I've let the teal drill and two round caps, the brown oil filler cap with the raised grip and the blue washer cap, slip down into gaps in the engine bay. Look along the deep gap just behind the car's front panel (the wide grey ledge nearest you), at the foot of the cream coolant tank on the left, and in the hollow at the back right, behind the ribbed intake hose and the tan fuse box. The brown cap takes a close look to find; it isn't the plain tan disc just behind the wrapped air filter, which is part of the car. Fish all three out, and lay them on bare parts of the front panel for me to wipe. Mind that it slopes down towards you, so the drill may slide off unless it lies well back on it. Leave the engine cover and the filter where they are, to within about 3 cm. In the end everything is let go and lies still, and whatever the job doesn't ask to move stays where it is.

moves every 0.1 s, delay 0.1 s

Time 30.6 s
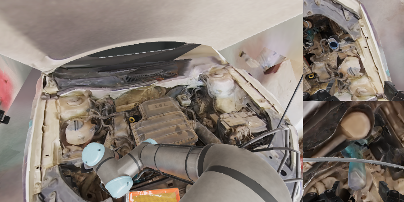C539 R471696359524590537406513532072 L384594337503588548400502503088

hold
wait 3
R502504502
R503509505501500500500
R506522511
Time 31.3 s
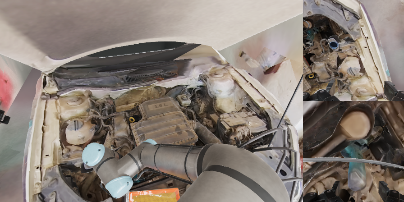C539 R471697360524590537406512532072 L384594337503588548400502503088

R510533517502500499500
R512541520
R514546521
R512541518
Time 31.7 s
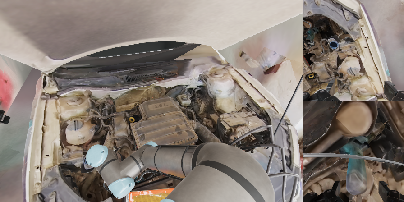C539 R473705364525589538406512532072 L384594337503588548400502503088

R511536515
R509529512
R508524510
R506516507
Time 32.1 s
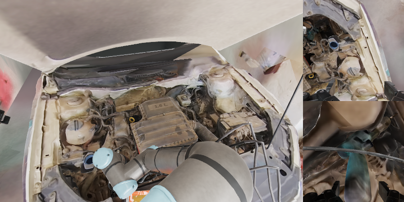C539 R475713367525589538406513532072 L384594337503588548400502503088

R504510504
R502505502500500500460
R501503501500500500460
R500501501500500500460
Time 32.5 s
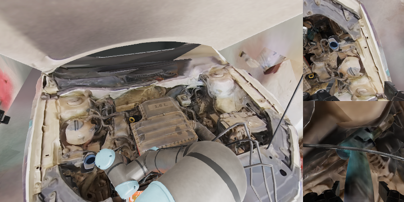C539 R476715368525589538406513532073 L384594337503588548400502503088

hold
R500500501500500500460
R500500500500500500460
R500500500500500500460
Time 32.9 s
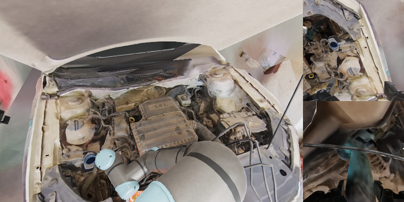C539 R476716368526589538406513532055 L384594337503588548400502503088

R503497497500500500460
R503492497500500500460
R503489494500500500460
R504487493500500500460
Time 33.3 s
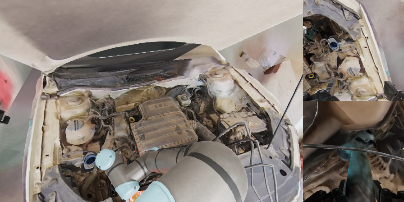C539 R476715367525589538406513532051 L384594337503588548400502503088

R500500500500500500460
R500500500500500500460
R499505505500500500460
R499505505
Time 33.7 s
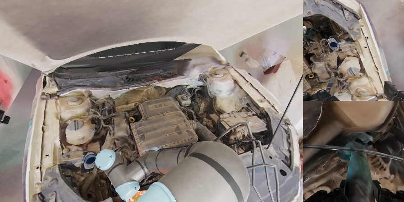C539 R476715367525589537406513532051 L384594337503588548400502503088

R499504505
R500504503
R500504503
R500501499
R501499496
R500500500
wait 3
R499500500
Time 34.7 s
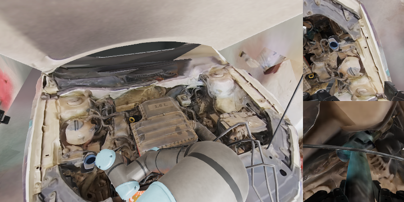C539 R476715367525589537406513532051 L384594337503588548400502503088

R498499499
R496498498
R495497497
R493494495
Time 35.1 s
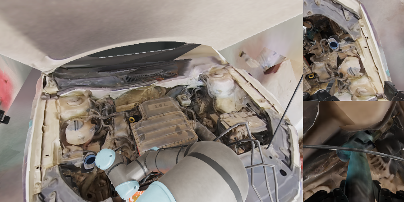C539 R476715367525589537406513532051 L384594337503588548400502503088

R491492493
R492489492
R491487491
R491483490
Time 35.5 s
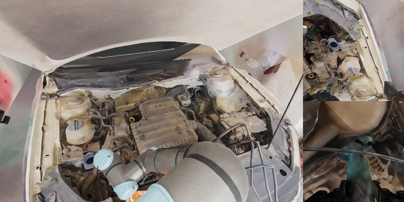C539 R475715366525590537406514532051 L384594337503588548400502503088

R491480490
R493482492
R493481491
R494479491
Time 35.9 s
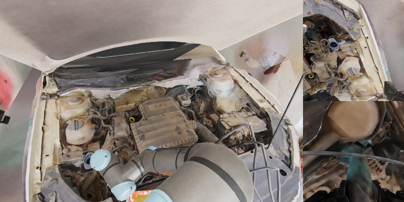C539 R473711363525590537406513532051 L384594337503588548400502503088

R495482492
R496483493
R497485493
R498488495
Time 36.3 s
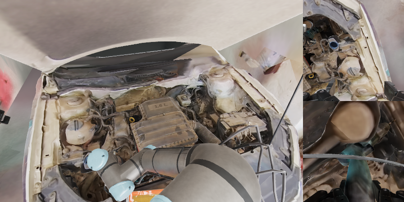C539 R472708362525590537406513532051 L384594337503588548400502503088

R498491496
R499493498
R499495499
R500495499
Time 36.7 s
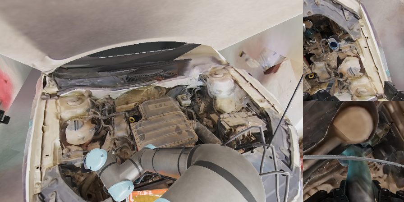C539 R471706361525590537406513532051 L384594337503588548400502503088

R500496499
R500496499
R500497499
hold
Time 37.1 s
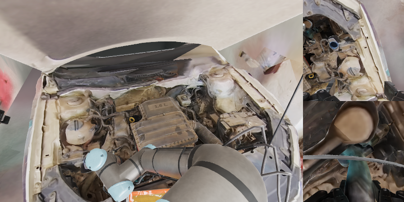C539 R471706361525589537406513532051 L384594337503588548400502503088

hold
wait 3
R495498501
R491495501
R486490501
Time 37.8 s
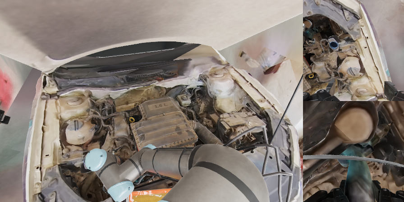C539 R471705361525589537406513532051 L384594337503588548400502503088

R482486501
R480481501
R478477501
R479472501
